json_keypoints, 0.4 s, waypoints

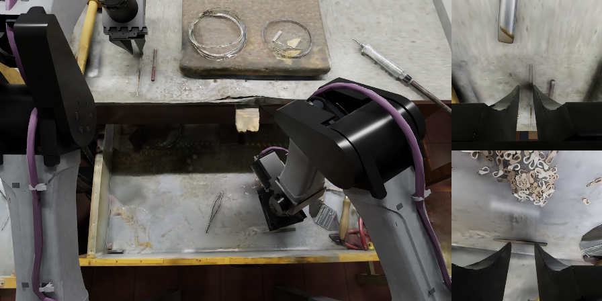R 206 -113 -241, 7 -2 -100, 25 -97 4, 34. L 543 213 19, 32 0 -95, 0 -100 0, 19. Camera 100 43 531, 37 -3 -93, -2 -100 2
{"right": {"points": [197.3, -110.6, -121.3, 199.4, -87.3, -242.0, 212.8, -139.2, -239.9]}, "left": {"points": [505.2, 213.5, 133.3, 543.1, 193.6, 19.5, 543.1, 232.8, 19.4]}}

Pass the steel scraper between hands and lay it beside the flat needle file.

{"right": {"points": [181.1, -103.4, -113.1, 177.2, -90.6, -235.4, 216.8, -126.7, -228.5]}, "left": {"points": [505.2, 213.4, 133.3, 543.0, 193.4, 19.5, 543.0, 233.0, 19.4]}}
